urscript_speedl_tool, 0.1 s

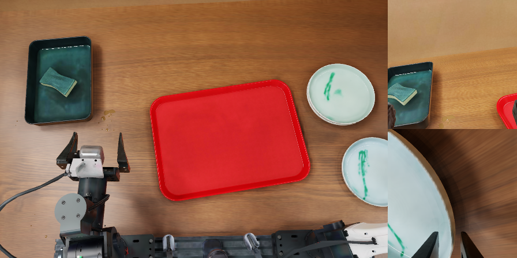R 561 851 103, -34 92 21, 79 40 -47, 20. L -221 703 195, -1 9 100, 100 9 0, 97. Camera 888, -1 95 30, 100 1 0

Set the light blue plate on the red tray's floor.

speedl(in_tool([0.013, 0.000, -0.026, -0.05, 0.04, -0.03]), a=5) # right
rq_move(199) # right
speedl(in_tool([0.000, 0.000, 0.000, 0.00, 0.00, 0.00]), a=5) # left
rq_move(0) # left
